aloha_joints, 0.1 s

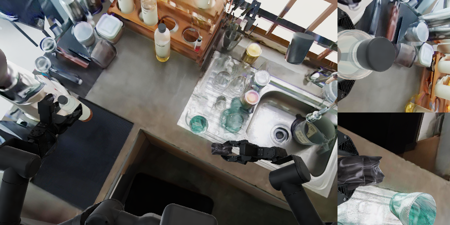R joints -47 -60 57 -111 -22 22 66, 387 -107 46, -15 63 -76, 97 23 0, 43. L joints 72 46 91 -129 92 57 3, 309 560 196, 73 9 -67, 13 -99 1, 67. Camera 217 104 1253, 19 7 -98, 37 -93 0
[1.252, 0.807, 1.589, -2.251, 1.603, 1.000, 0.056, 0.62, -0.813, -1.048, 0.997, -1.937, -0.390, 0.390, 1.155, 0.40]

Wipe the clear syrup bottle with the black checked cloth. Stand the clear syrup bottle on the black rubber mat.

[1.252, 0.804, 1.587, -2.251, 1.597, 0.997, 0.057, 0.25, -0.807, -1.047, 1.000, -1.931, -0.388, 0.385, 1.152, 0.00]
